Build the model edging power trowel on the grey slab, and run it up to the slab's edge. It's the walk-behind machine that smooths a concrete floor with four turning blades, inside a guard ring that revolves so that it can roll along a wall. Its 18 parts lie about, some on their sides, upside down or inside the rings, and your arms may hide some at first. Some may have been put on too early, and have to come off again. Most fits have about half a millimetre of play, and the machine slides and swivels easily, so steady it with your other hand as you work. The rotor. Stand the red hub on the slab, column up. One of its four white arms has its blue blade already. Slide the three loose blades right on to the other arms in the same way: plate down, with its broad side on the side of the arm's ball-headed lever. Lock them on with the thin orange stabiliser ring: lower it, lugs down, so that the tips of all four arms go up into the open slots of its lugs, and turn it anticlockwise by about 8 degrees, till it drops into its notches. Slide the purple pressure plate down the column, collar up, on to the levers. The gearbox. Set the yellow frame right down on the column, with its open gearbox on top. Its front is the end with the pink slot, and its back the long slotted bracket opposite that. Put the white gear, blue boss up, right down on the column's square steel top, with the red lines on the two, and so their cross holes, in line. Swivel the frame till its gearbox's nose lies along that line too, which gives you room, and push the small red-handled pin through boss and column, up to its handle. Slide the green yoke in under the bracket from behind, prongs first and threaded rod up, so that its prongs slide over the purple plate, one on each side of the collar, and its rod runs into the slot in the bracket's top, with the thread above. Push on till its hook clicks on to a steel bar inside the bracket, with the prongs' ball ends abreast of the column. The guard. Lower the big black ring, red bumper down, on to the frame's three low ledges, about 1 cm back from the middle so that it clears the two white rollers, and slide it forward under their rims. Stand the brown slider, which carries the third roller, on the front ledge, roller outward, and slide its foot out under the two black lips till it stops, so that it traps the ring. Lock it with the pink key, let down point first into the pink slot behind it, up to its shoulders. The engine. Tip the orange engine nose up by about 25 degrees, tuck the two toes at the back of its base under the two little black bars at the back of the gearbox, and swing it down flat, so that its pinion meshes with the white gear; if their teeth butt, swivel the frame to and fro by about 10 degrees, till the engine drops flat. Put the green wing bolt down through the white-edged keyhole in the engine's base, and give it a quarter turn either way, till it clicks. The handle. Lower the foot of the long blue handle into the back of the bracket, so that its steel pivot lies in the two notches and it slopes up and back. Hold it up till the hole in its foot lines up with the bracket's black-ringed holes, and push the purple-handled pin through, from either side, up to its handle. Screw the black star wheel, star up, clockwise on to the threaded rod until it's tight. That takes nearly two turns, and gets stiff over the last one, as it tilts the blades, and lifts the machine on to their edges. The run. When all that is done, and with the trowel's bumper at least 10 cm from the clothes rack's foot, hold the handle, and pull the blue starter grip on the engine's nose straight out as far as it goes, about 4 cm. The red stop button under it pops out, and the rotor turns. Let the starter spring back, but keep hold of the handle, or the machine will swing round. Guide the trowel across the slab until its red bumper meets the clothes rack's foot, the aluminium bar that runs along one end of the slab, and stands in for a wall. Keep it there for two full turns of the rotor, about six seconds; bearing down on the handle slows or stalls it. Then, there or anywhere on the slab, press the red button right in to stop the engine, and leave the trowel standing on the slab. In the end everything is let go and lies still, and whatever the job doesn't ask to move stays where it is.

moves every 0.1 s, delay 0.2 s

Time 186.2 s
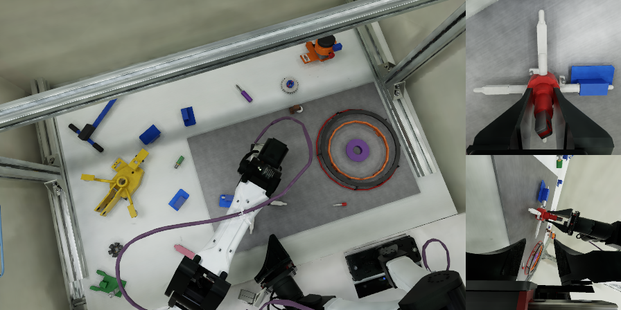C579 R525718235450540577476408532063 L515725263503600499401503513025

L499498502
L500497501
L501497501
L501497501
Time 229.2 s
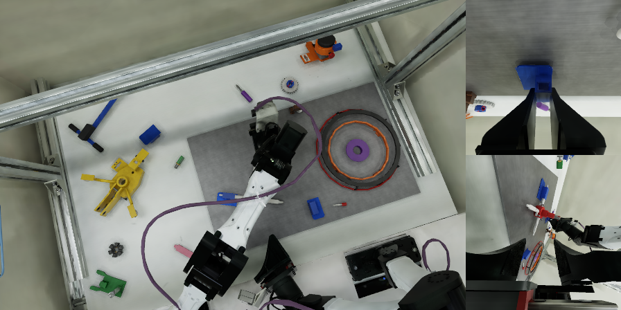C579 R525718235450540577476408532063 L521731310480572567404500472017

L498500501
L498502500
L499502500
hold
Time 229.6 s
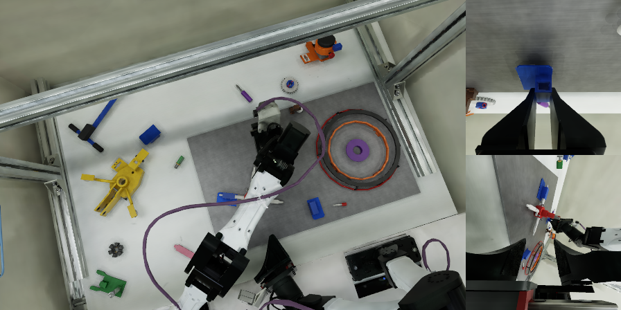C579 R525718235450540577476408532063 L521729310479571567404500471017

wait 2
L499501501
L498503502
L497506502
L498509502500500499490
L499509501
L499510501
L498511500
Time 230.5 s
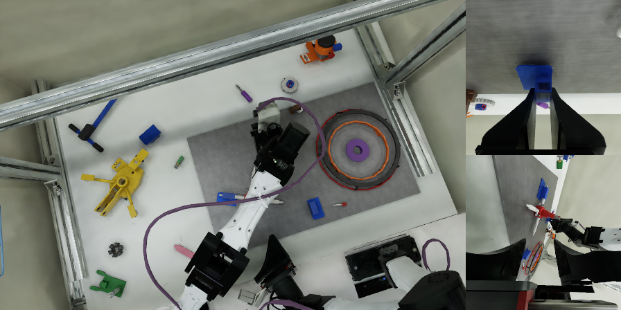C579 R525718235450540577476408532063 L521730310479571567404499471017

L498511499
L498511499
L498510499
L498509499
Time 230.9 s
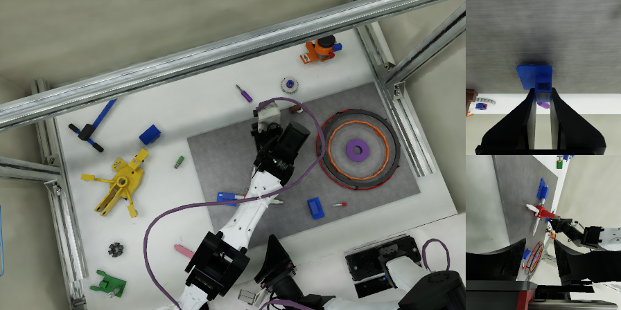C579 R525718235450540577476408532063 L521730311479571567404500471017

L498508499
L498505499
L499503499
L499503498
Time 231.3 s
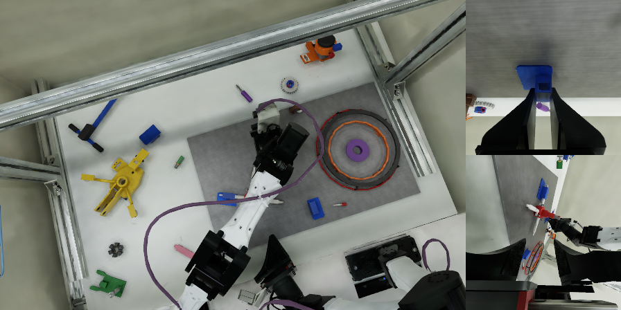C579 R525718235450540577476408532063 L521732311479571567404500471017

L498503497
L498503497
L498503497
L499502497
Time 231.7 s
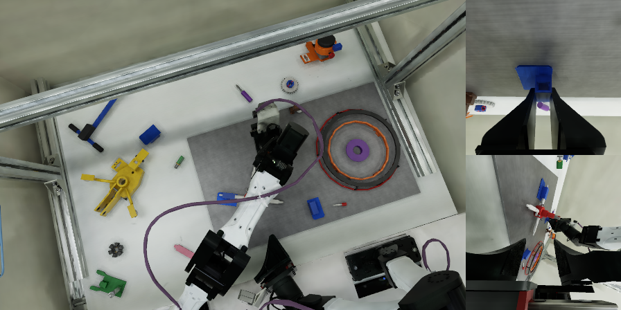C579 R525718235450540577476408532063 L521732311480570568404501470017

L499501498499500500490
L499500498
L499499499500500500490
L499499499500500500527
L500499499500500500527
L500499499500500500525
L502493502
L503492502
L503492502
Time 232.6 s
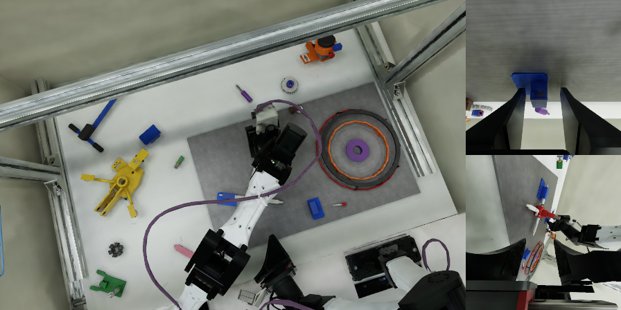C579 R525718235450540577476408532063 L520734310479571567405500470043

L503492502
L503492502
L503492501
L504490499
L506488496
L507482491
L507475486502501499500
L508469484
L508465483
L499465490503502499516
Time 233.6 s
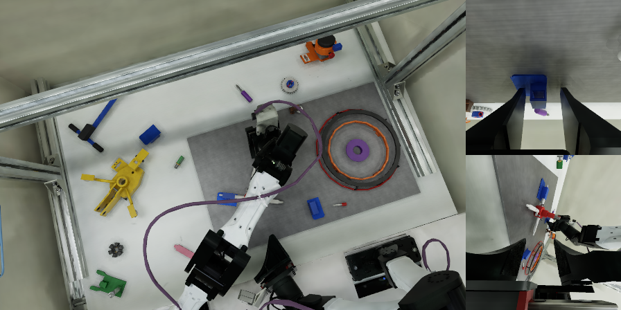C579 R525718235450540577476408532063 L521733309479572566404499471043

L489472494502503500516
L472479498501508501511
L464481501500513501500
L463480506501514500500
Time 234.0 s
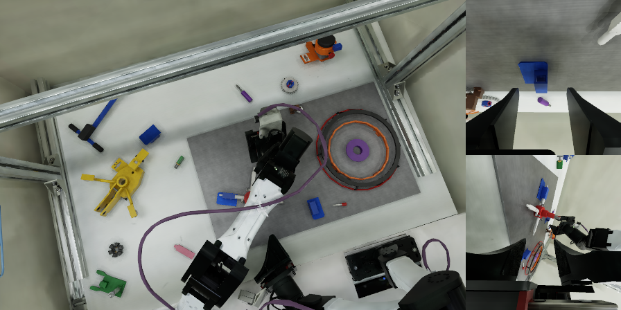C579 R525718235450540577476408532063 L521727305481572567404500473058

L463474512504516499500
L467473512505519498500
L468476509504522499500
L466477509504523499500
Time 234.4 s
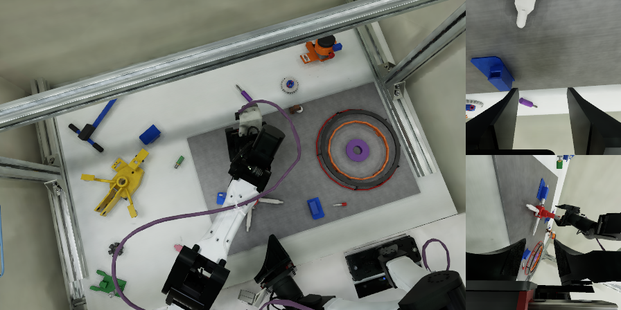C579 R525718235450540577476408532063 L507726305486574566402497482058

L463477510504524499500
L465479509504524499500
L466479508504525499500
L467480507504526499500
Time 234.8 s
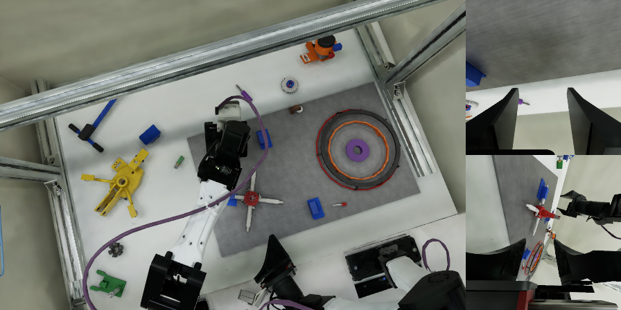C579 R525718235450540577476408532063 L493724307497575566400498498058

L469482506504526499500
L468483505504526500500
L467484504503527500500
L468484503503526500500
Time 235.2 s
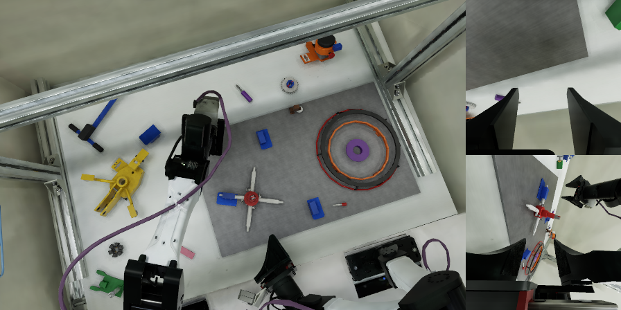C579 R525718235450540577476408532063 L479722309509576564401498515058

L467483503503527500500
L467485505503527500500
L468491504501527500500
L468500503499527499500
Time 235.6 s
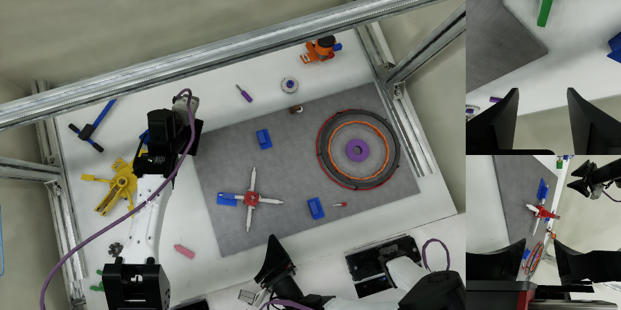C579 R525718235450540577476408532063 L465719310520576562406498533058

L468509499497527499500
L471512496496526499500
L473510495496525498500
L478507495497523498500
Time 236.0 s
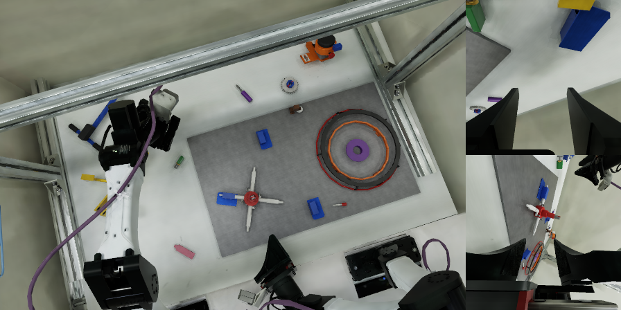C579 R525718235450540577476408532063 L451717314530576558413495550058

L484506494497521497500
L495507492497517496500
L498509492497515496500
L500510492498513496500
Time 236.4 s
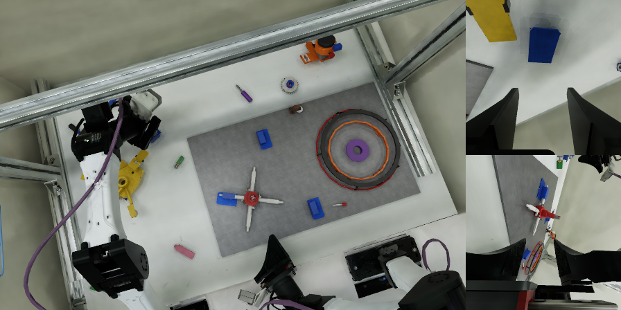C579 R525718235450540577476408532063 L439717315537577552423495563058

L501509495499511495500
L502511495499508495500
L504511497499506495500
L507512498499504495500
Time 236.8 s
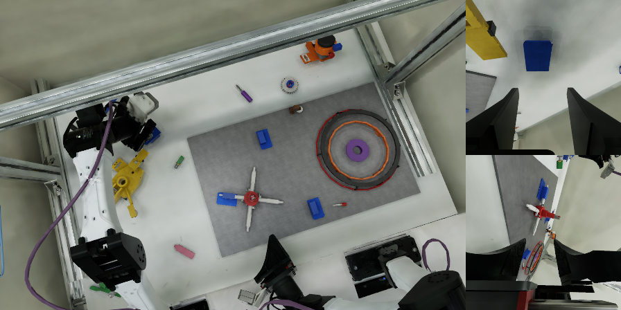C579 R525718235450540577476408532063 L437719314541578547429495570058

L508512499500504495500
L508513499500503495500
L509515499500503495500
L508515499500503495500
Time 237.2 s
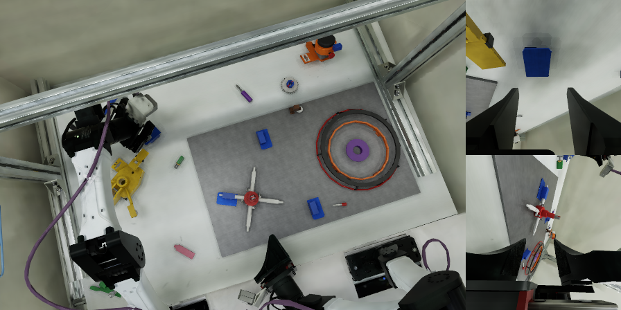C579 R525718235450540577476408532063 L436721313541579546430496571058

L508511500501503495500
L508507501501503495500
L508506501501503495500
L508505501501503495500
